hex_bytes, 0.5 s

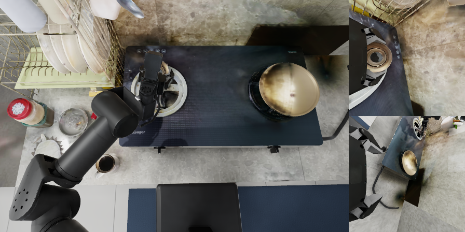R 597 517 57, -30 60 74, 93 -1 38, 107. L -58 623 359, 12 54 83, 98 9 -20, 79. Camera 826, 0 96 28, 100 0 0

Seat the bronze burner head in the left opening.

8008008008008008000006388767857A25F97C4A56
